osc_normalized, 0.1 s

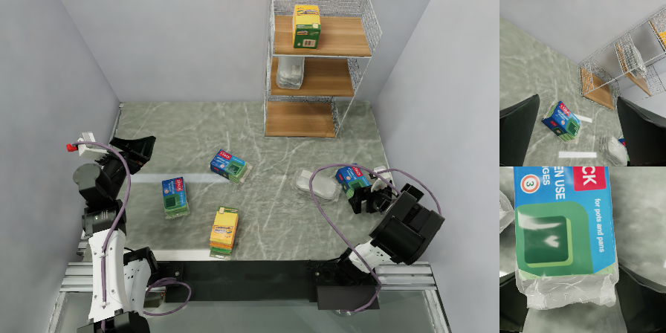R 269 -419 20, 78 24 -58, 28 -96 -2, 83. L 295 295 312, 99 -15 -2, -8 -67 73, 85. Camera -170 0 974, 51 -1 -86, 0 -100 1

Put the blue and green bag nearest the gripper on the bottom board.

[-0.010, -0.001, -0.009, 0.006, -0.016, -0.003, -0.99, 0.000, 0.000, 0.000, 0.000, 0.000, 0.000, -1.00]
